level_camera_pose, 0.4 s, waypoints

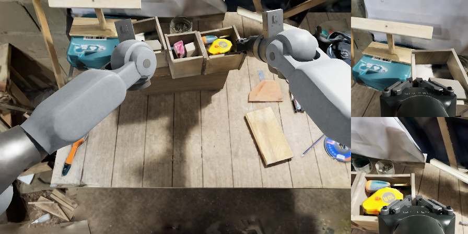R 206 653 551, -16 71 69, 97 0 23, 8. L -146 653 534, -18 67 72, 97 0 25, 8. Camera 858, 0 92 39, 100 0 0
R552663388484571569597500523008 L464663384482567572597500525008

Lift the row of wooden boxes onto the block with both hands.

R552665388484571569597499523000 L464664384482567572597500525000
